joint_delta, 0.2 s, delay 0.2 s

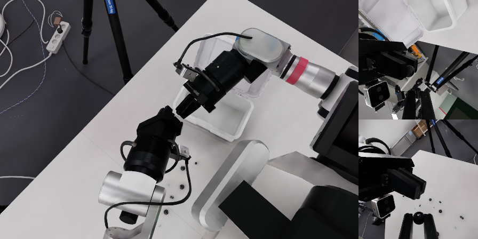R joints -8 -40 -4 -98 67 -73 39, 290 -171 274, 20 94 -29, 72 -34 -61, 14. L joints -42 27 -49 -113 -151 -39 38, 321 -135 301, 37 -82 -43, 49 57 -66, 6. Camera 151 19 940, 19 -24 -95, -78 -62 0

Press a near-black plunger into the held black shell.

R500500500500500500500486 L425498498531625442484494
